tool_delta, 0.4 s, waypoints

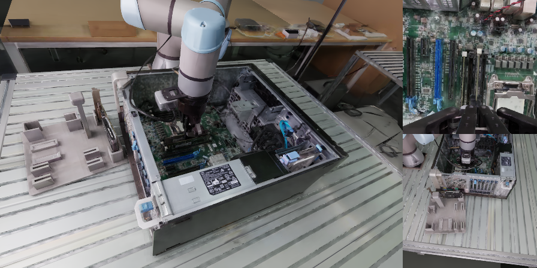R 38 437 403, 2 100 6, -46 -4 89, 2. Camera 491, 13 72 68, 98 -18 0

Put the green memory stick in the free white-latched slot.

R500501505500500500498
